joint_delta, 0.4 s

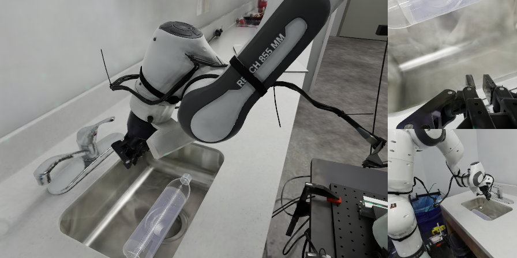R joints 2 18 7 -125 -10 167 39, 648 113 50, 39 6 -92, 31 93 20, 18. Camera 347 478 460, 29 -77 -57, -93 -36 0

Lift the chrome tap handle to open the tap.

R448480514454411624310485
